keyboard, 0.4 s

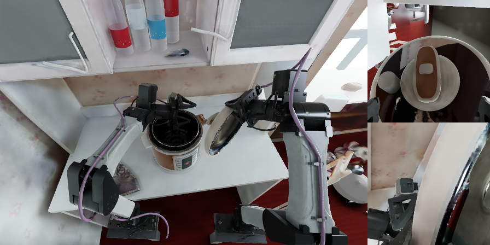R 156 386 386, -55 53 64, 43 84 -33, 18. L 27 478 439, 96 24 16, 22 -97 11, 81. Camera 823, 0 78 63, 100 0 0

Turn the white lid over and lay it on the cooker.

R> x18
